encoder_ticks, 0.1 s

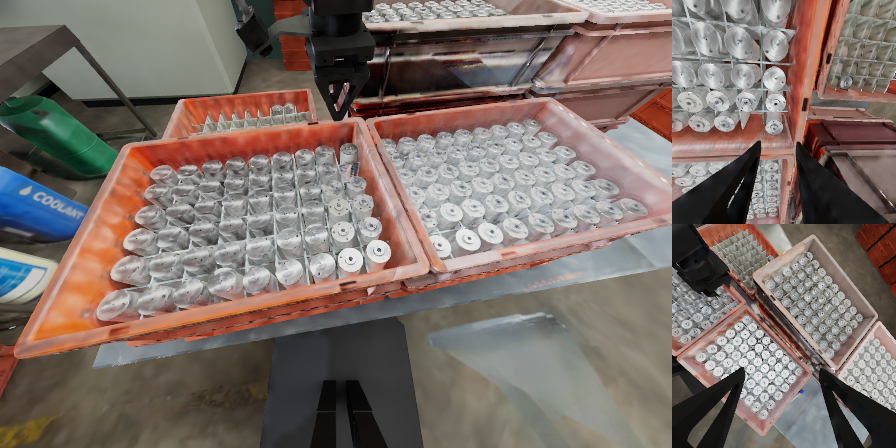R joints -134 55 95 -89 -113 20 86, 532 -253 527, 45 33 -83, 81 -55 22, 84. L joints 123 -17 -118 98 -68 7 69, 524 25 283, 9 1 -100, 97 21 9, 39. Torso joints 80. Base. Camera 218 25 444, 50 0 -87, 0 -100 0
524,2679,3135,1030,759,2274,3029,84,3445,1859,705,3161,1279,2132,2837,39,80,0,0,2048

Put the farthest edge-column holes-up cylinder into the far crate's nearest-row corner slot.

524,2679,3135,1030,759,2274,3029,84,3412,1862,715,3178,1241,2101,2834,39,80,0,0,2048
